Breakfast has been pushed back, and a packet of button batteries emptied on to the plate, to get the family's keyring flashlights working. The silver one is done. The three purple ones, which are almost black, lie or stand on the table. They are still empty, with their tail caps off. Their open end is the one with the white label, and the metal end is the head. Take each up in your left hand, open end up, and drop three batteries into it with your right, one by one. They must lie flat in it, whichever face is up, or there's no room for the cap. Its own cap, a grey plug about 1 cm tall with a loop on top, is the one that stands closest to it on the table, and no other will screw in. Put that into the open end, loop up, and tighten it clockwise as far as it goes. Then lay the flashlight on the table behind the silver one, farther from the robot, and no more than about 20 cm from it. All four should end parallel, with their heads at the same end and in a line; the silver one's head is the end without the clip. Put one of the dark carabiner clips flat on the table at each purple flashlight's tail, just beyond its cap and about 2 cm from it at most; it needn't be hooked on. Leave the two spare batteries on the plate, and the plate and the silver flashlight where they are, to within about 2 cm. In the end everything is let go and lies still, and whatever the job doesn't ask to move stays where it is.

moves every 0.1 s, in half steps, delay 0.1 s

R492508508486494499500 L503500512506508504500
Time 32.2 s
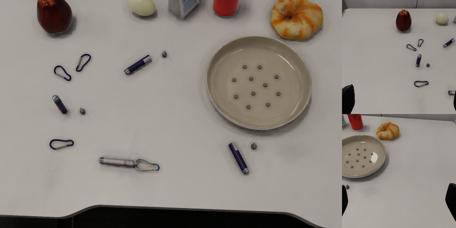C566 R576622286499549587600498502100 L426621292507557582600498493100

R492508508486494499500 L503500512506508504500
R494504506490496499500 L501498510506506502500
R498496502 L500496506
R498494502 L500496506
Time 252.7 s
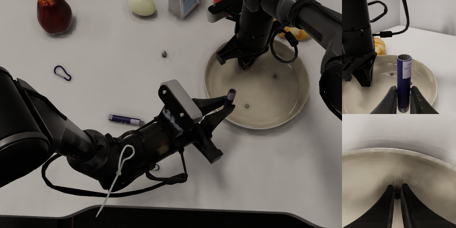C566 R536680363500600500586500552007 L523655329582521554555500417011

R501514490496500498494
R501492486
R501468484
R498432466
R493394452
R484370433502500502494
R482368421506502504494
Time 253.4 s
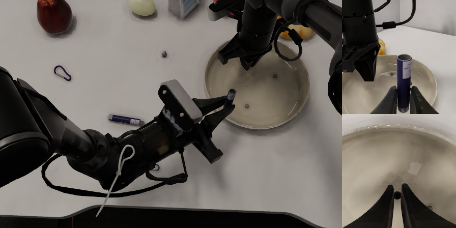C566 R535669357501600499585500552007 L523655329582521554555500417011

R481376411508502506494
R481380409510502505494
R479386409512502507494
R479390409515502509494
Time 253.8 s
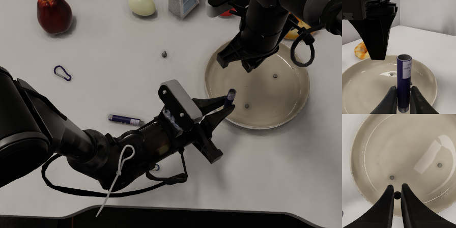C566 R532650343497600505585500552007 L523655329582521554555500417011

R482426421510502507494
R483458441506502504494
R488482457
R488488469
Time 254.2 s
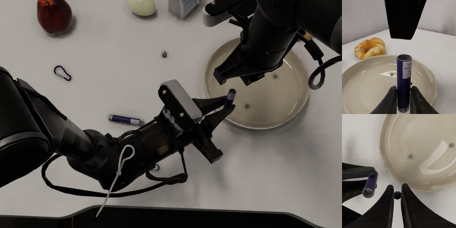C566 R529642332495600507585501552007 L523655329582521554555500417011

R491488478504502502494
R493486486506500502494
R495488490506500502494
R495488490506500502494
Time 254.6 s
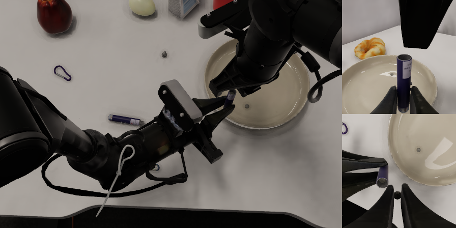C566 R528643328494600507585501552007 L523655329582521554555500417011

R493490488
R493490488
R496490494
R498488500
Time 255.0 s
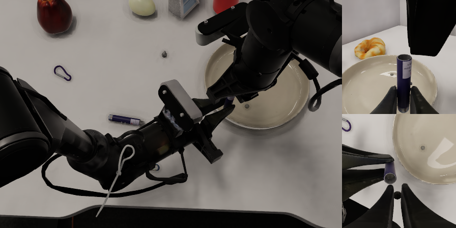C566 R527643326494600507585501552007 L523655329582521554555500417011

R500486502
R500486502
R500486502
R500486502
R500488502
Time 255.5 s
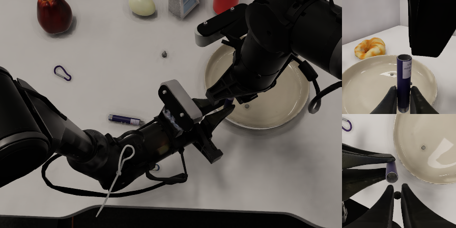C566 R527643326494599508585501552007 L523655329582521554555500417011

R500492502
R500496502
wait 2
R494500506
R489504511
R485504513
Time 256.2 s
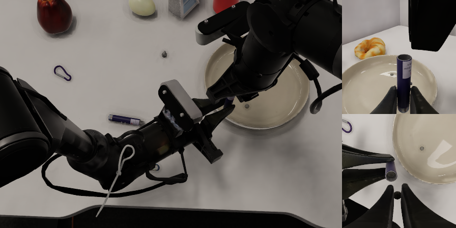C566 R526641327494599510585500552007 L523655329582521554555500417011

R487506511
R487508511
R487510513
R485510515
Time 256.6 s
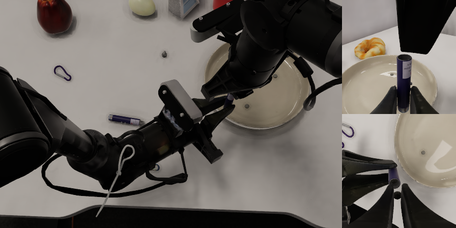C566 R525642328494599510585500552007 L523655329582521554555500417011

R489508513
R492506508
R496504504
R496504504
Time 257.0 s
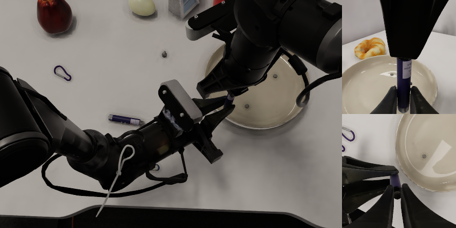C566 R523643329494599510585500552007 L523655329582521554555500417011

R496504504
R496504504
R498504502
hold
hold
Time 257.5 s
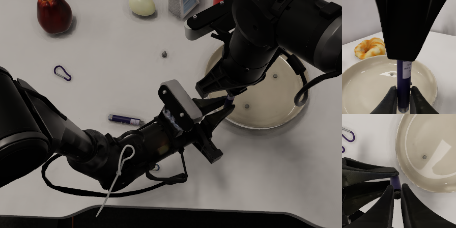C566 R523643329494599510585500552007 L523655329582521554555500417011

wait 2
R500500500500500500514
R500500500500500500512
R500500500500500500509
hold
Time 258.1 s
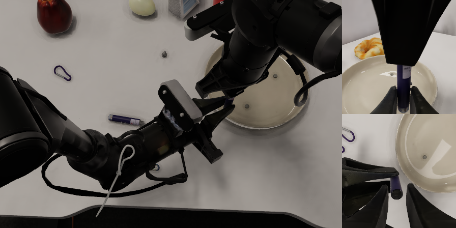C566 R523643329494599510585500552018 L523655329582521554555500417011

hold
hold
R496484506
R491466511
R478478529500506500500
